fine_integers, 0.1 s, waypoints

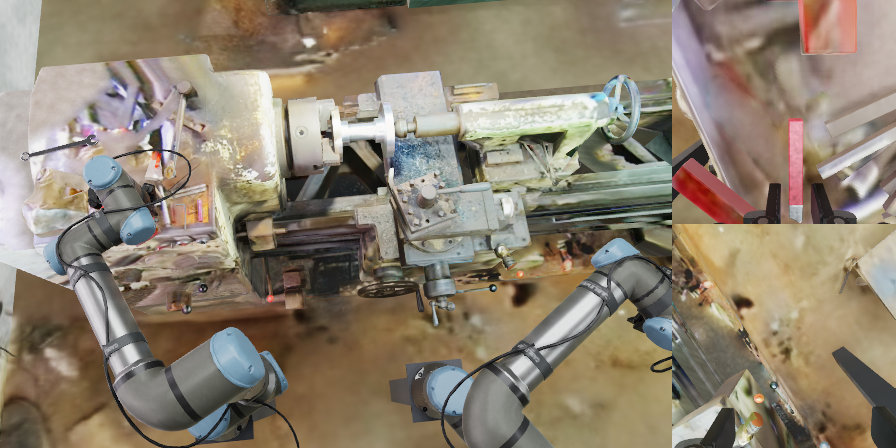R 154 -738 109, 0 1 -100, -87 50 0, 88. L 506 426 21, 0 -1 -100, 94 -35 0, 23. Camera 24 -16 1410, 29 -3 -96, -10 -100 0
15435,-73810,10911,-15669,27170,67,8752,50584,42617,2149,25766,17871,-10,2280

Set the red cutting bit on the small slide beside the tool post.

15390,-73843,10876,-15696,27170,67,8727,50584,42617,1549,25850,17769,-11,2300
